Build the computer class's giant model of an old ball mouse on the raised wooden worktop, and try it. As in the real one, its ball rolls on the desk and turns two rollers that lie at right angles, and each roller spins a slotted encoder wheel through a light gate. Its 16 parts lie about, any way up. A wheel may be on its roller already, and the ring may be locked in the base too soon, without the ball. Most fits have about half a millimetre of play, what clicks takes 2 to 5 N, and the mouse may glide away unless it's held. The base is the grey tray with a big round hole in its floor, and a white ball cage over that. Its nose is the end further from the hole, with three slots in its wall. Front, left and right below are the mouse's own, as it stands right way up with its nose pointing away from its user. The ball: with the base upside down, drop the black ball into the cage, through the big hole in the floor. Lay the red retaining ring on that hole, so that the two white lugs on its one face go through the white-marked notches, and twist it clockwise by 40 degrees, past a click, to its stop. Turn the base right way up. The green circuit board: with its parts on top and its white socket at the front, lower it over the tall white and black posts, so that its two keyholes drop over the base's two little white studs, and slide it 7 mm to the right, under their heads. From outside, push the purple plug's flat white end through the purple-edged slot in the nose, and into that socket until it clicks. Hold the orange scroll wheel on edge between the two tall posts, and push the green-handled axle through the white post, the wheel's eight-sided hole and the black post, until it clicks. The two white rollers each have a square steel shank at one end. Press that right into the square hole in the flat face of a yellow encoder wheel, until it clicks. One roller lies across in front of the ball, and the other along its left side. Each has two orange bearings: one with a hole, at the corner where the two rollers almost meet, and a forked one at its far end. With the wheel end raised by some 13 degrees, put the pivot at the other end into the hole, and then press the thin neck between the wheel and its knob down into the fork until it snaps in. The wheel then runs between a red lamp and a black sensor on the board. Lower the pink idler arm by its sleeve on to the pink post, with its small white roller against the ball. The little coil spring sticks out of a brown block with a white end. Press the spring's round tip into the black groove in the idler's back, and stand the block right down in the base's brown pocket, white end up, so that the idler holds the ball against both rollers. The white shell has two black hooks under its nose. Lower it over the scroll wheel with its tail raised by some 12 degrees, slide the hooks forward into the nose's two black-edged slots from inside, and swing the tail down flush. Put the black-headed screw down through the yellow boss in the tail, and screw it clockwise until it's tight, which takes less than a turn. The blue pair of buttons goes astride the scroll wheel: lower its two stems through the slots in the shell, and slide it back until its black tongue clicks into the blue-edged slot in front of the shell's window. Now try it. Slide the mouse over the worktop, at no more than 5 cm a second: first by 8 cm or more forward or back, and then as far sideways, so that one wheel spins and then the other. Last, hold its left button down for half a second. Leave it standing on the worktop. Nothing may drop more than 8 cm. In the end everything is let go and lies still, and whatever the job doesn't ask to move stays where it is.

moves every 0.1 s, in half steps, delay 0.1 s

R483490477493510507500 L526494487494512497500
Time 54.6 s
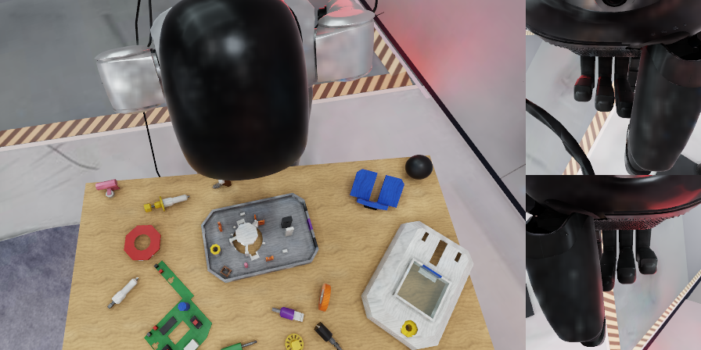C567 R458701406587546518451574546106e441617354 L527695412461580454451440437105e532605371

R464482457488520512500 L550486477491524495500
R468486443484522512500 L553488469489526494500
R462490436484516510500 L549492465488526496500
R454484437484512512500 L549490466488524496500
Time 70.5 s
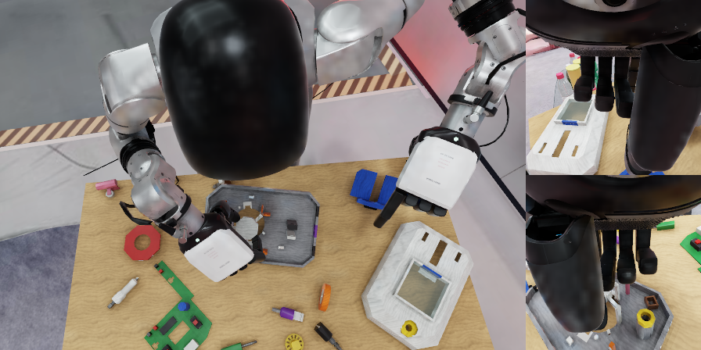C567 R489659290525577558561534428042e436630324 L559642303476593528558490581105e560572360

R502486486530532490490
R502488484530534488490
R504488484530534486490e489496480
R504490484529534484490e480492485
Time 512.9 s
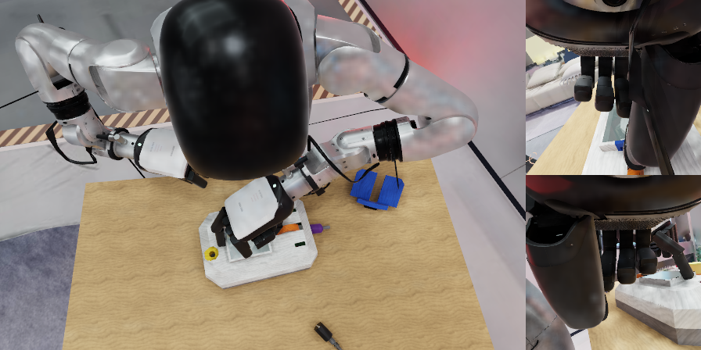C567 R473657325558579518581446477025e413596342 L490661286495600504598504521086e564601315

L500498500500500500509
L500498500500500500510
L500496500500500500515
L500496500500500500513
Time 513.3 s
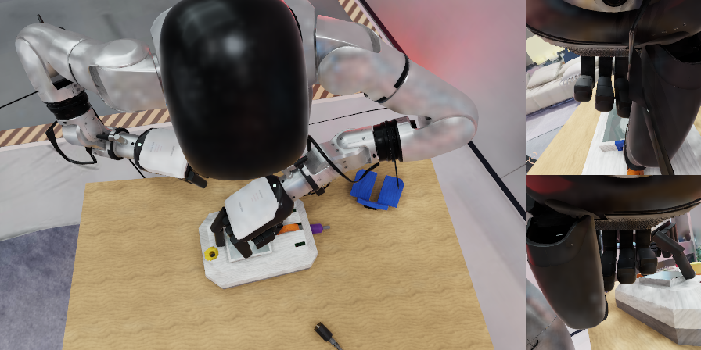C567 R473657325558579518581446477025e413596342 L490661286496600504598503521091e564601315

L498484500500500500508
L498474498500500500505
L499462482
L497452467
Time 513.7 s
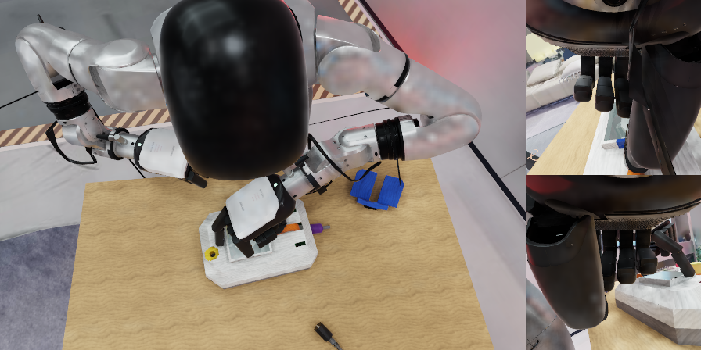C567 R473657325558579518581446477025e413596342 L491660286498600505598501522098e564600314

L513464449490488501492
L528484441484478496492
L540498431479470493485
L547500422475468492487
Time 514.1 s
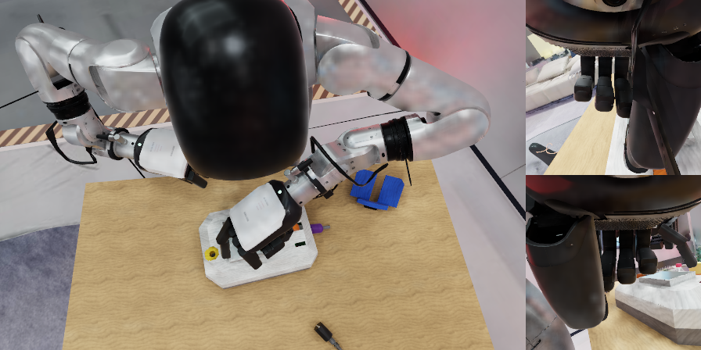C567 R473657325558579518581446477025e413596342 L495657279500600502596499529093e565597313

L535498440480476495495
L535500440478478495491
L537504435477476493490
L530502446481480493500
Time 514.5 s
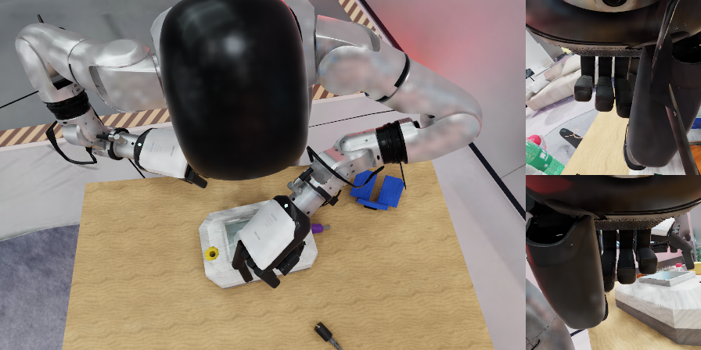C567 R473657325558579518581446477025e413596342 L502660271506600494590497543076e564601314

L534506442481478493492e486532510
L541512439479476493491e482538512
L530504446480480495500
L532500444479482493492
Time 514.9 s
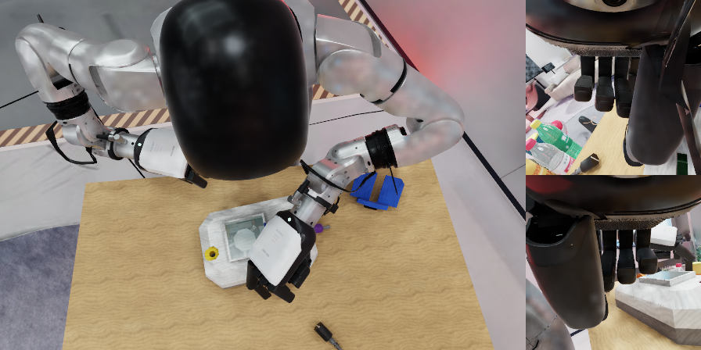C567 R473657325558579518581446477025e413596342 L509664264513599489583496555065e561606316

L529504450481482493491
L529508450480482495500
L522498461484488496500
L519496464486490496491
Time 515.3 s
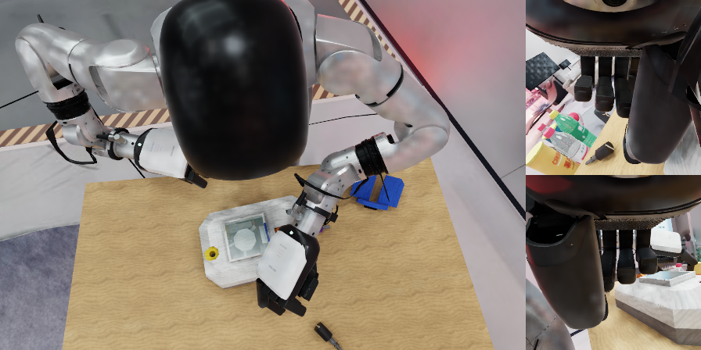C567 R473657325558579518581446477025e413596342 L514668258518597483577496563056e558611316

L515494466486490498491
L513494465486490498500
L513492467488492498500
L510492471488494498500
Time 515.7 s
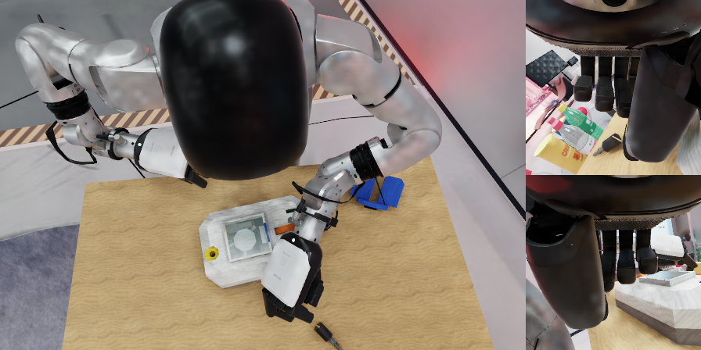C567 R473657325558579518581446477025e413596342 L517670255522596482574496568047e557613316

L508492473488494500500
L506490471488494500500
L508490471488494500500
L505488477490496501500
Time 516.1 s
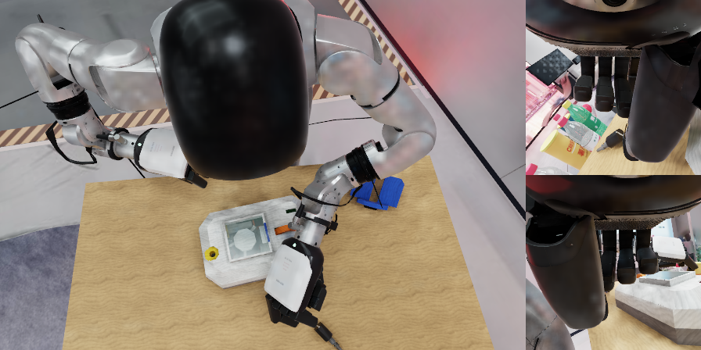C567 R473657325558579518581446477025e413596342 L519671253524595480571497570047e555614316

L501484480492498501500
L498484484492498501500
L496484485494500501500
L496484483492500501500
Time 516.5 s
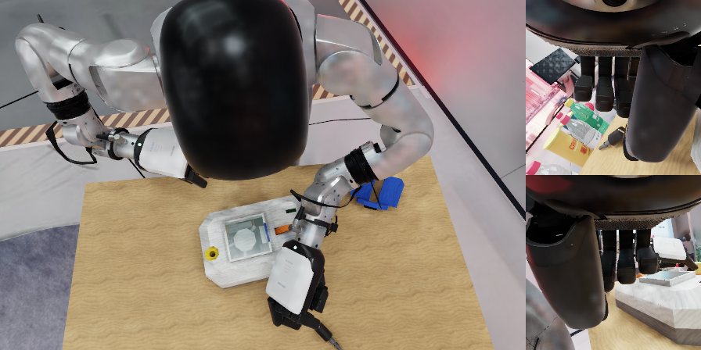C567 R473657325558579518581446477025e413596342 L519672252525595480570497571047e555615316

L496484485494500501500
L496486487494500501500
L497490490
L499494494
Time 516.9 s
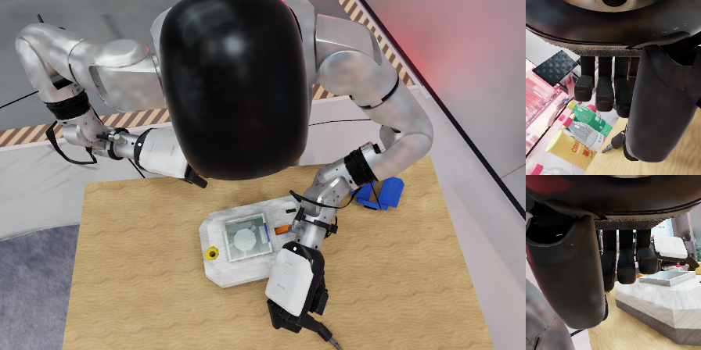C567 R473657325558579518581446477025e413596342 L519670251525594478570499571047e554615316

L498496498
hold
hold
hold
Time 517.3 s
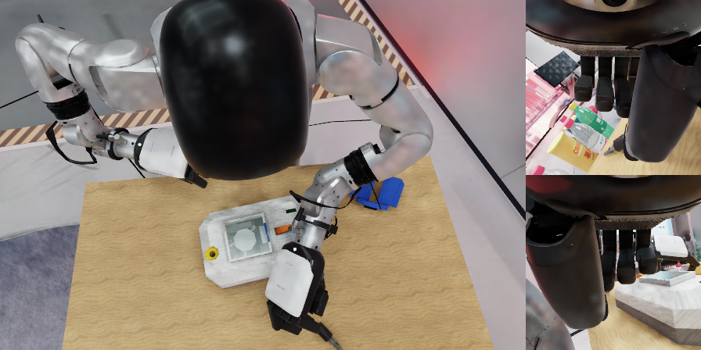C567 R473657325558579518581446477025e413596342 L519670250525594477570499572047e554615316

hold
L512508490
L521516479
L523518483
L526520486
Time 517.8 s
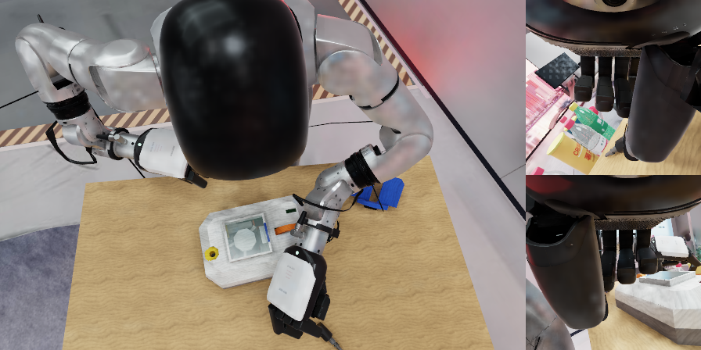C567 R473657325558579518581446477026e413596342 L520670248524594476570501571047e554615315

L524520485
L526520486
L522520489
L513518492
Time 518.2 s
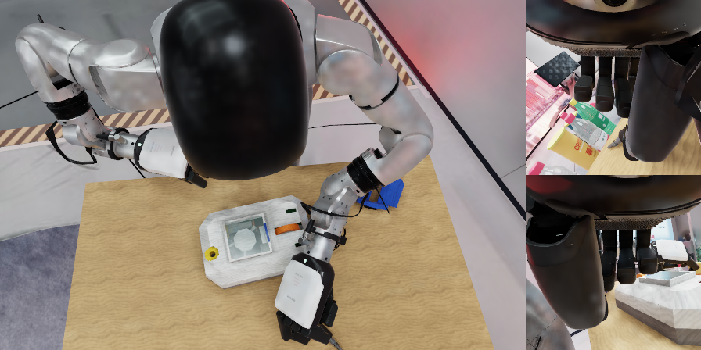C567 R473657325558579518581446477026e413596342 L524673246524594476570500571047e554615315

L511520493
L511520493
L511520495
L511520495
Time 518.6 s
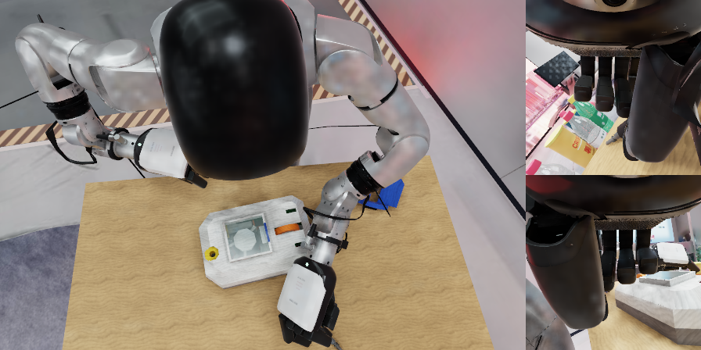C567 R473657325558579518581446477026e413596342 L525676245524594476570500571047e553616315

L508514497
L508508499
L506504501
L506504501
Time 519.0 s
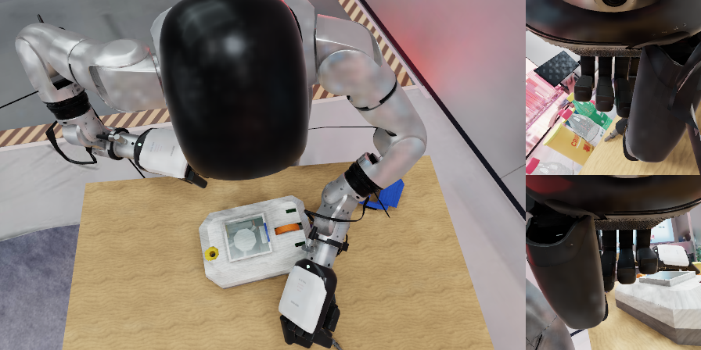C567 R473657325558579518581446477026e413596342 L525677244524594476570500571047e552616314

L506504501502500500460
L506504501502500500460
L506504501500500500485
L506502501500498500488
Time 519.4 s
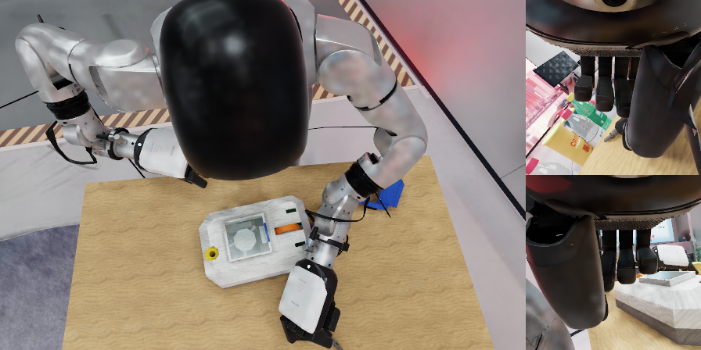C567 R473657325558579518581446477026e413596342 L525677244523594476570500571018e552616314

L504502501500498500488
L502502502502500500488
L502502502
L500502502
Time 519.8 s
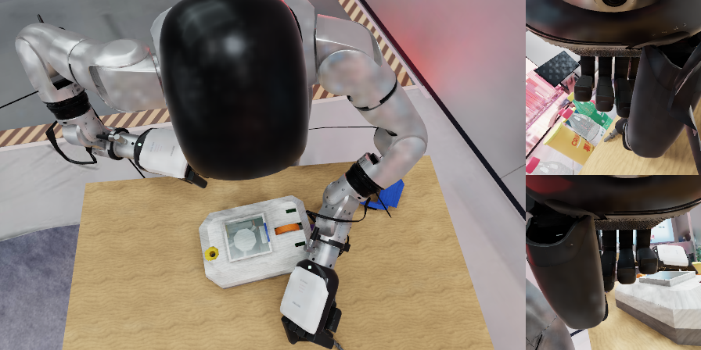C567 R473657325558579518581446477026e413596342 L526677244524594476570500571018e553616314

L500502502
L498502502
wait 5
L497488504
L497476504
L493458505
